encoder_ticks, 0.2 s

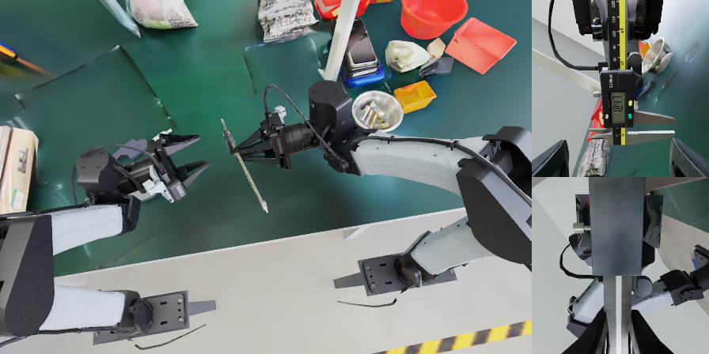R joints 31 94 47 34 -61 108, 265 24 205, -6 99 -10, -49 -12 -86, 16. L joints -7 93 26 67 68 60, 298 115 174, 25 -97 0, -49 -12 -86, 63. Camera -4 5 700, 39 -4 -92, -16 -99 -3
2404,3115,2581,2436,1352,3280,16,1967,3111,2342,2812,2827,2731,63

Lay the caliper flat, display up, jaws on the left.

2404,3115,2581,2436,1353,3280,0,1936,3123,2356,2811,2793,2732,62
